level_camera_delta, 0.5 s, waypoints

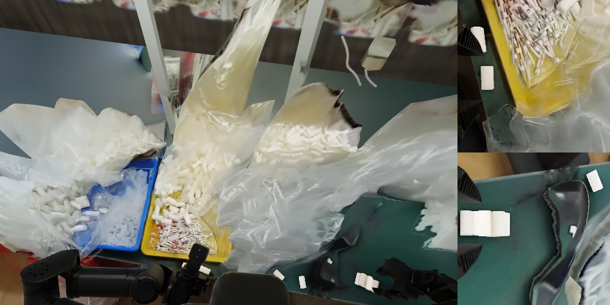R 502 1180 168, -34 93 15, 40 0 92, 50. L -90 1184 199, 17 91 37, 91 -1 -41, 55. Camera 1252, 0 87 49, 100 0 0

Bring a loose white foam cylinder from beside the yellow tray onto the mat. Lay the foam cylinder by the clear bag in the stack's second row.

R500500500500500500501 L498518500499496500502
